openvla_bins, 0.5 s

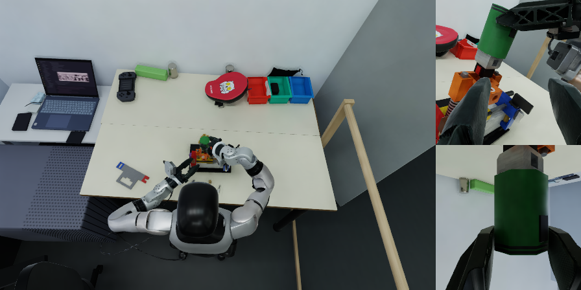R -54 -14 1017, -61 -32 72, -72 60 -34, 40. L -101 75 1019, 73 -66 18, 57 44 -69, 48. Camera 1126, 2 -48 -88

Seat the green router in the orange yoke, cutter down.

128 129 130 128 128 128 0 128 128 128 128 128 128 150
